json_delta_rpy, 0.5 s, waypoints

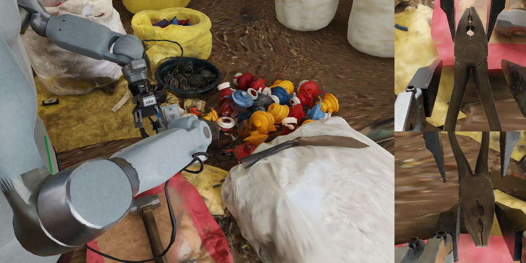R 341 -35 150, 2 70 -71, 100 -3 -1, 33. L 341 5 155, 0 -71 -70, -100 0 0, 55. Camera 116 -747 836, 33 69 -64, 90 -44 -1

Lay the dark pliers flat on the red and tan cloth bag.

{"right": {"position": {"x": -8.5, "y": -7.7, "z": 2.5}, "rotation": {"roll": 0.6, "pitch": -0.2, "yaw": 0.1}, "grip": 0.00}, "left": {"position": {"x": 9.5, "y": 43.5, "z": 26.4}, "rotation": {"roll": -0.6, "pitch": -0.3, "yaw": 3.5}, "grip": 0.64}}
